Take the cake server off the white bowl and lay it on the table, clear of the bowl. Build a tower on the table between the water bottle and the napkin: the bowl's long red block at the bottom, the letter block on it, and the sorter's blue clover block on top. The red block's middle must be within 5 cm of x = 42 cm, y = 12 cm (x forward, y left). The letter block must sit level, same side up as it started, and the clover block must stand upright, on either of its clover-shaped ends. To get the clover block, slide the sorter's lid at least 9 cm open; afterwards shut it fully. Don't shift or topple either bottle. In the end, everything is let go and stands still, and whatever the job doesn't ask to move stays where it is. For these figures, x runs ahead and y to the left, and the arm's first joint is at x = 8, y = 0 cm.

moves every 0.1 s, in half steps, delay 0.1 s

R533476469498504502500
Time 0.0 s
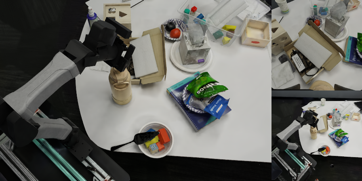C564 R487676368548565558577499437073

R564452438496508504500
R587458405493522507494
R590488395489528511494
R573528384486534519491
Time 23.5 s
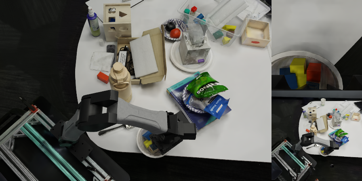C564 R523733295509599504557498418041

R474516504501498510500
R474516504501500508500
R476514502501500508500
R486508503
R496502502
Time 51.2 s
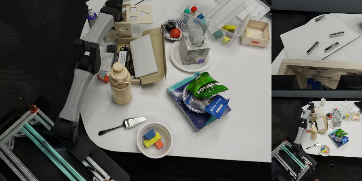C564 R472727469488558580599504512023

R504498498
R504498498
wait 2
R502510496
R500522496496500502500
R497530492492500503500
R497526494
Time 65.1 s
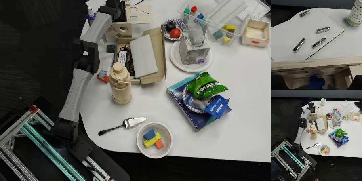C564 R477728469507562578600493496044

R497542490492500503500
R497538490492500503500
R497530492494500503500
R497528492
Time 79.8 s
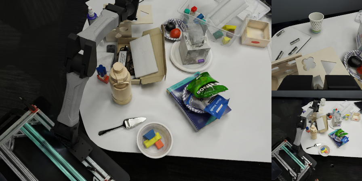C564 R498702452528554579595499467000

R515540549
R507532535
R503520528
R498512516
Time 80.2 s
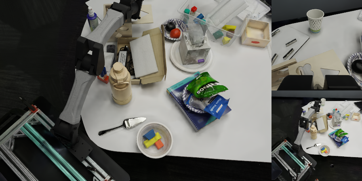C564 R502709459528555579594499467000

R493510509
R492510505
R492510505
R492510505
R492510505
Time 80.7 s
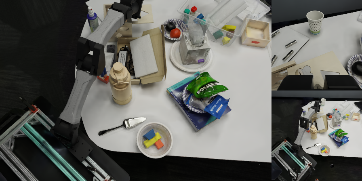C564 R502709460528554579594499467000

R492510505
R492510503
R492510503
R494510501
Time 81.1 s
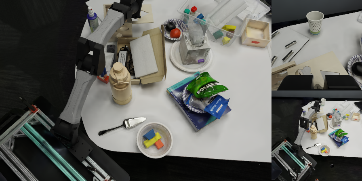C564 R502709460529554579594499467000

R494510501
R496510500
R496510500
R496510500
R496510500
R496510500
R496508500
R496508500
R496508500
R496508500
R496508500
R471494493498492502500
R445482487498484500500
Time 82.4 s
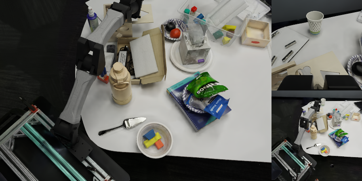C564 R502709460529554579594498467000

R424484481494480503500
R418484482492478503500
R428484483494480501500
R432484484494480501500
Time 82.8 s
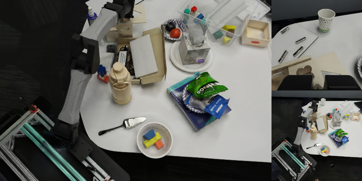C564 R491710460522556580597499475000

R432498484492482503500
R432512482490484503500
R436512486490484505500
R441510492492486503500
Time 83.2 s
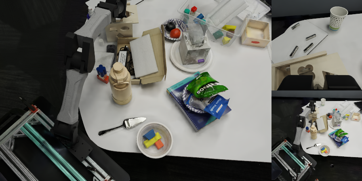C564 R482710459516558580598498482000

R453510492492488503500
R459510492494490503500
R473508489494492503500
R483510486494494503500
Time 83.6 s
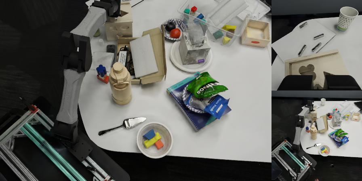C564 R474710461511559580599498487000

R491510485494496503500
R494510484494498503500
R494508484494498503500
R494508484494498503500
R494508484494498503500
R494508484494498503500
R494508484494498503500
R494508484494498503500
R494508484494498503500
R494508484494498503500
R494508484494498503500
R514486481498502500500
R534464477502508496500
R532432475508508495514
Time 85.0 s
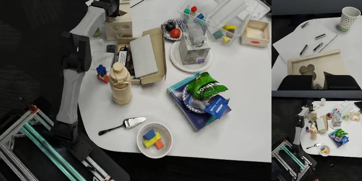C564 R474710461511559580599499488000

R530400473511506493506
R525384465513506493519
R524366459517508490509
R524358458521508490532
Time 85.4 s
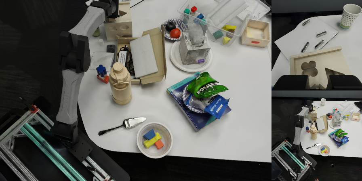C564 R472710457509561578599500488023

R526350459523508490515
R529350463525508490528
R531356463523508490515
R530364461523508490528
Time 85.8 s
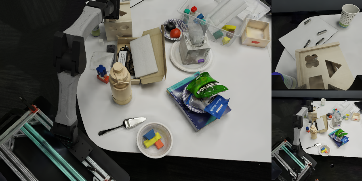C564 R471704451509561579599500488053

R530370459521508490515
R531380469521506490510
R534386483521506490500
R533396487521506490500
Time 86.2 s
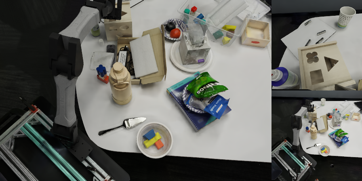C564 R470699447510561579599499488075

R533400489521506490500
R533400489519506490500
R533396491521506490500
R529398493521506490500
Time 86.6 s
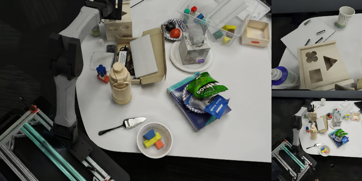C564 R472698446511560579599499487075

R518414496517504492500
R508444499512502495500
R502476502506502497500
R502496504
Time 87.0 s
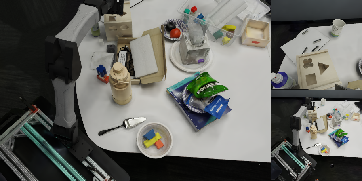C564 R474687445513553584599497486075

hold
hold
hold
hold
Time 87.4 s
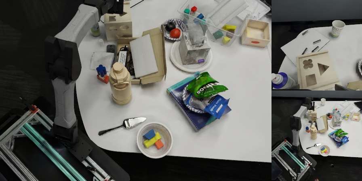C564 R474687446514553584599497486075

hold
hold
hold
hold
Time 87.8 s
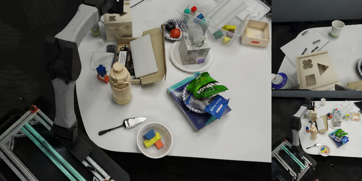C564 R475687446514553584599497485075

hold
hold
hold
hold
